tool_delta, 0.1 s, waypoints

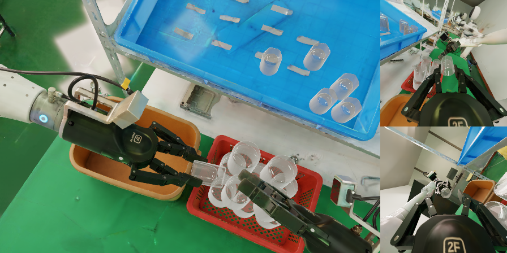R 93 557 128, -81 -15 56, 15 88 46, 69. L 14 559 144, 92 25 -32, -22 -34 -91, 40. Camera 886, 0 92 38, 100 0 0

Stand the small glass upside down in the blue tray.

R486498520500500500501 L500501500500499500460
